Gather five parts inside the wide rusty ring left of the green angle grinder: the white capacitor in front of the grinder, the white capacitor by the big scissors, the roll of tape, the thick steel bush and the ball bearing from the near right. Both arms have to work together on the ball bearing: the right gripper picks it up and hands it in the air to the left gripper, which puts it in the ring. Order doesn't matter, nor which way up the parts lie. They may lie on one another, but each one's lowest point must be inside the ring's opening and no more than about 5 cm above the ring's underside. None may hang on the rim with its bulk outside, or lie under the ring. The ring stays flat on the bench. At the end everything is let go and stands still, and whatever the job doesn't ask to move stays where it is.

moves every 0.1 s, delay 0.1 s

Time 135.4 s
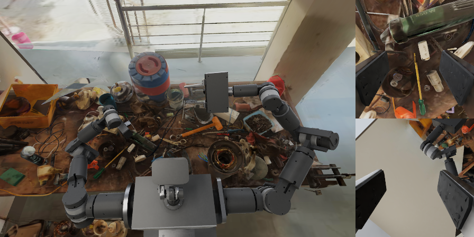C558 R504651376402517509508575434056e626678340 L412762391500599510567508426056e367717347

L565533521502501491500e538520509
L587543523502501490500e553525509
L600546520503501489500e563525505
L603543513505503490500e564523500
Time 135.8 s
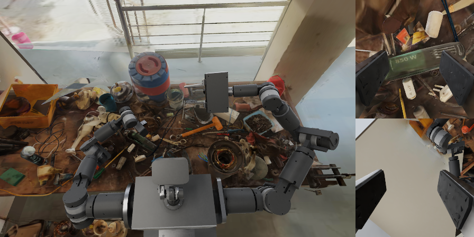C558 R504651376402517509508575434056e626678340 L446779401515598514567501426056e384724350

L595536506506504491500e560519495
L576524500505504493500e548513492
L547514497503503496500e530507494
L519504498e512502497
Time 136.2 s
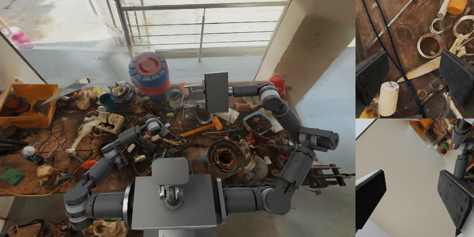C558 R504651376402517509508575434056e626678340 L479790403526594520563499422056e403730349

L503501500
L500500500
hold
hold
L501506501500500500468
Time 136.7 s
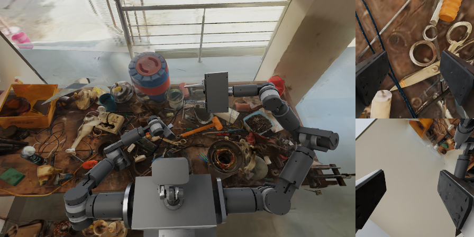C558 R504651376402517509508575434056e626678340 L480791403526594520563500422056e406731349

L503512503500500500468
L502507502500500500489
L502507501499499502500e514505495
L503511502497499503500e521501495
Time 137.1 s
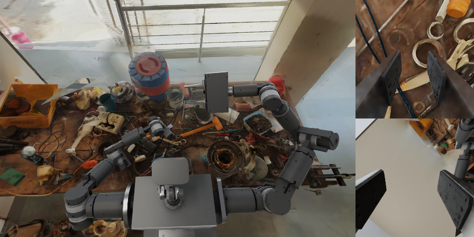C558 R504651376402517509508575434056e626678340 L479794405524595521564500423027e408731348

L504514501496499504500
L504513502497499504500
L504507502
L501508501
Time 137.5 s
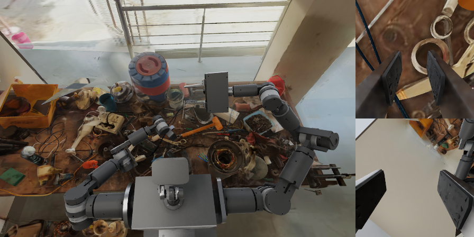C558 R504651376402517509508575434056e626678340 L480800405519597516565500424026e415730347

L501512500
L500508500
L500505499
L500507500
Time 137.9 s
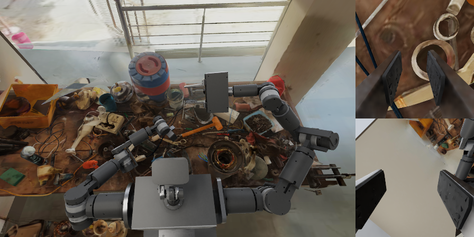C558 R504651376402517509508575434056e626678340 L480803405519597516565500424026e416731346

L500506500
L501503500
L500501500500500501474
L500500500500500501474
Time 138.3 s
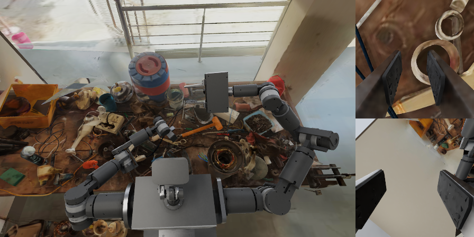C558 R504651376402517509508575434056e626678340 L481805405519597516565500424009e417731346

L500500500500500500492
L500500500500500500492
L500501500500500500492
L500494499
L499488499
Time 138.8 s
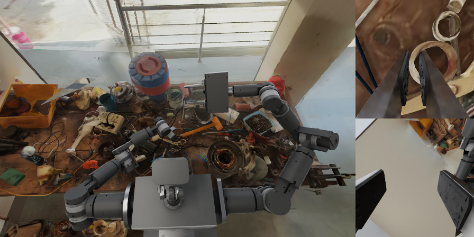C558 R504651376402517509508575434056e626678340 L481805405519597516564500424009e417731346

L499486499
L499486499
L499489500
L499489500
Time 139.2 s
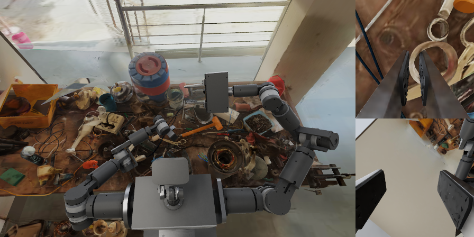C558 R504651376402517509508575434056e626678340 L481799404519597516564500423009e416730347

L499487499
L499486499
L499486499
L499489499
